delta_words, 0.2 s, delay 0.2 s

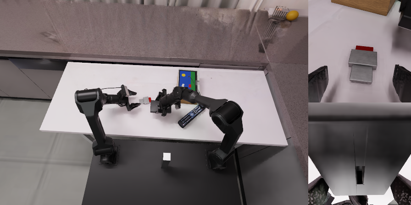R 22 866 451, -51 86 10, -5 9 -99, 76. L -110 897 519, 83 47 30, 34 -1 -94, 81. Camera 947, 0 88 48, 100 0 0

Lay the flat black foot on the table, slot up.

R right 11 down 40 near 6 tipnear 6 ccw 2 tipright 1 close 40 L right 1 down 1 near 1 tipaway 0 close 1
